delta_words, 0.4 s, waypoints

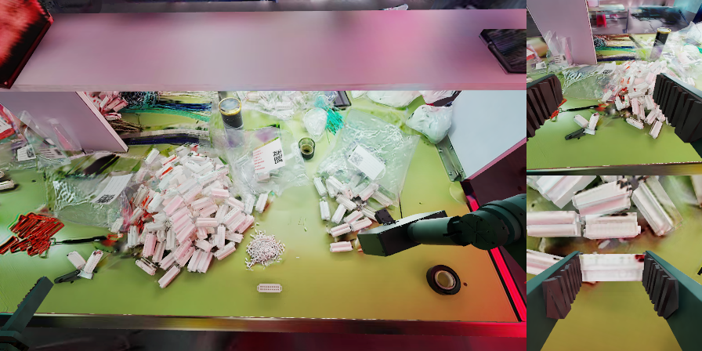R 266 620 182, -9 96 26, 95 1 31, 50. L -381 396 39, 3 38 92, 100 2 -4, 80. Camera 658, -2 87 50, 100 2 0

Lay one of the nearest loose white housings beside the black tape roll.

R left 1 up 9 away 1 tipaway 0 close 42 L right 0 tipaway 0
